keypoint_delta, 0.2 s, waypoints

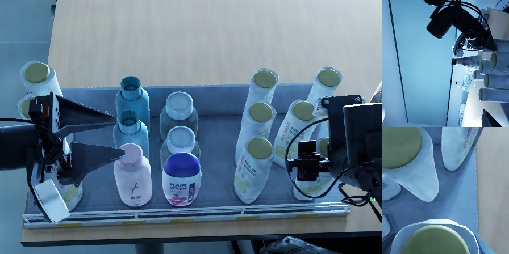R 257 705 381, -3 82 57, 100 -1 7, 62. L -84 554 319, 99 -4 10, 4 100 0, 84. Camera 872, 3 85 52, 100 -4 0

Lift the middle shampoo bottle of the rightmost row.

R503473506493503490492503501 L500500500500505500500496500
